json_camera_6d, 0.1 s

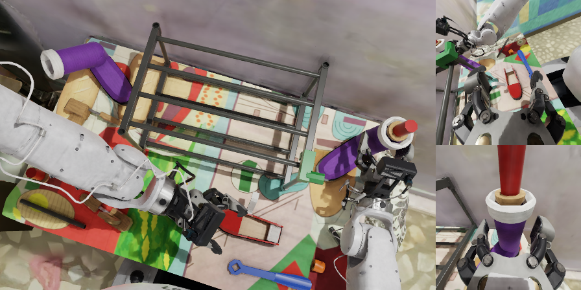R 393 -17 835, 25 -95 17, 97 25 -2, 94. L 27 171 725, 84 47 28, -50 86 5, 85. Camera 960, 0 -22 -98
{"right": {"position": [0.393, -0.017, 0.835], "rotation": [0.021, -0.173, -0.985, 0.969, 0.246, -0.023], "gripper": 0.094}, "left": {"position": [0.027, 0.171, 0.725], "rotation": [0.219, 0.178, -0.959, -0.501, 0.864, 0.046], "gripper": 0.085}}

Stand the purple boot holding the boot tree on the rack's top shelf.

{"right": {"position": [0.393, -0.023, 0.838], "rotation": [0.023, -0.179, -0.984, 0.970, 0.243, -0.022], "gripper": 0.094}, "left": {"position": [0.027, 0.171, 0.725], "rotation": [0.219, 0.179, -0.959, -0.501, 0.864, 0.047], "gripper": 0.085}}
